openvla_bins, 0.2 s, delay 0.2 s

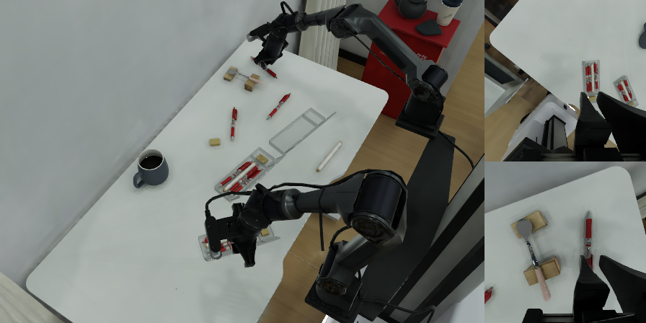R 90 -358 1714, -17 38 91, 77 -53 36, 29. L -16 196 1105, -23 48 85, -21 -88 44, 24. Camera 1232, 0 -58 -82

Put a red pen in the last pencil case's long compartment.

128 129 128 128 128 129 76 128 128 128 128 128 128 62
